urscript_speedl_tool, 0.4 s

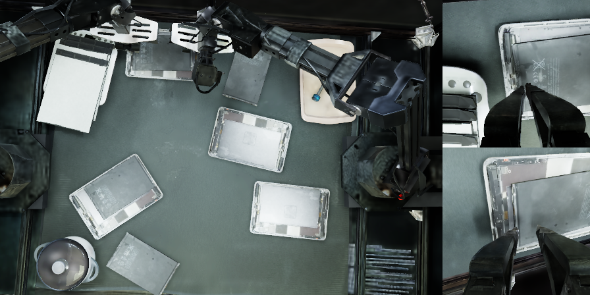R -35 797 308, -33 94 4, -94 -33 2, 19. L -180 813 309, 3 100 1, 100 -3 -8, 0. Camera 840, 6 100 7, 100 -6 0

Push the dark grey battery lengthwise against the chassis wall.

speedl(in_tool([0.000, 0.000, 0.000, 0.00, 0.00, 0.00]), a=5) # right
rq_move(180) # right
speedl(in_tool([-0.005, 0.002, -0.009, 0.00, 0.00, -0.07]), a=5) # left
rq_move(255) # left
